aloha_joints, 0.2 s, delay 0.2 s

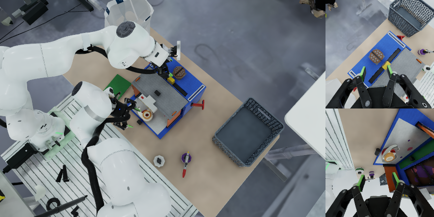R joints 35 22 34 -99 -38 89 -30, 355 22 124, 27 -50 -82, 93 35 9, 80. L joints -28 10 1 -99 -11 137 23, 631 42 253, 35 -33 -88, -71 -70 -1, 69. Camera 255 -259 1183, 21 20 -96, 68 -73 0
[-0.494, 0.180, 0.010, -1.735, -0.191, 2.396, 0.396, 0.86, 0.605, 0.381, 0.593, -1.721, -0.672, 1.548, -0.519, 1.00]

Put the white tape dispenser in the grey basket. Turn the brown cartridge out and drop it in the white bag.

[-0.494, 0.244, 0.007, -1.635, -0.193, 2.348, 0.394, 0.86, 0.670, 0.521, 0.566, -1.571, -0.749, 1.459, -0.586, 1.00]
